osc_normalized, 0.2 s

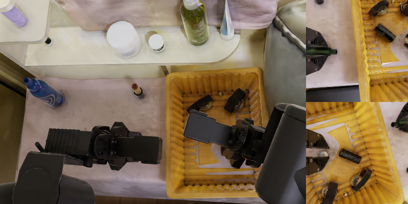R 316 -186 32, 20 28 -94, 95 -28 12, 15. L 296 13 32, 17 -19 -97, -98 4 -18, 18. Camera 144 -202 866, 29 21 -93, 6 -98 -20

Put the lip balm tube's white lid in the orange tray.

[0.004, -0.003, -0.035, 0.000, 0.000, 0.000, 1.00, 0.006, 0.001, -0.018, 0.000, -0.005, -0.003, 0.92]
